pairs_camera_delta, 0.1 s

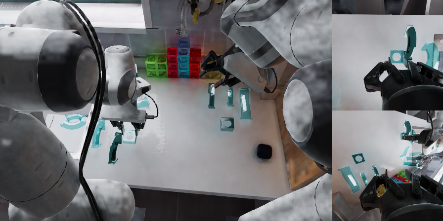R 143 -102 903, -52 41 75, -82 -50 -29, 64. L -134 80 990, 1 75 67, -99 -7 9, 47. Camera 1117, -6 -53 -84

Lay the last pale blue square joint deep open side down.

R: position x=+0 y=+0 z=+0 rotation rx=+0.0 ry=-0.1 rz=+0.1 grip=+1 | L: position x=+2 y=+4 z=+13 rotation rx=+1.2 ry=-0.1 rz=-0.2 grip=-39
